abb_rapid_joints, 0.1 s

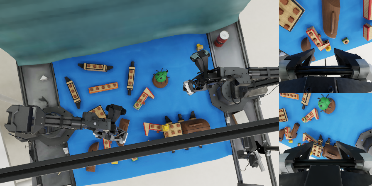R joints -9 -37 28 0 75 78, 24 -224 274, 6 33 -94, 23 -92 -31, 66. L joints -13 -5 27 -14 66 -72, -121 170 142, -19 2 -98, -42 -90 6, 55. Camera -193 47 1399, 20 -3 -98, -18 -98 0
T_ROB_R: MoveAbsJ [-8.5,-36.5,28.4,-0.2,74.8,78.2], vmax, fine, tool0;
T_ROB_R: g_MoveTo 65.7;
T_ROB_L: MoveAbsJ [-13.2,-5.4,26.9,-14.5,66.1,-71.8], vmax, fine, tool0;
T_ROB_L: g_MoveTo 54.9;

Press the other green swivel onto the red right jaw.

T_ROB_R: MoveAbsJ [-8.6,-35.1,28.8,0.2,75.0,77.6], vmax, fine, tool0;
T_ROB_R: g_MoveTo 66.5;
T_ROB_L: MoveAbsJ [-20.6,5.5,15.3,-8.9,67.1,-59.9], vmax, fine, tool0;
T_ROB_L: g_MoveTo 55.3;
